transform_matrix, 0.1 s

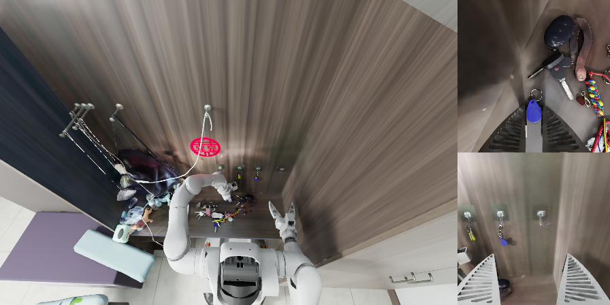R 360 -258 340, 94 0 -34, -1 -100 -3, 119. L 532 53 17, 9 -18 -98, -91 -42 -1, 27. Camera -121 28 1446, 62 2 -79, 3 -100 -1
right matrix: 0.337 -0.014 0.941 0.360 -0.033 -0.999 -0.002 -0.258 0.941 -0.031 -0.338 0.340; gripper: 0.119
left matrix: 0.410 -0.907 0.091 0.532 -0.890 -0.420 -0.178 0.053 0.200 -0.008 -0.980 0.017; gripper: 0.027

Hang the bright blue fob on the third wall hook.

left matrix: 0.414 -0.904 0.103 0.537 -0.889 -0.426 -0.169 0.055 0.197 -0.021 -0.980 0.019; gripper: 0.012
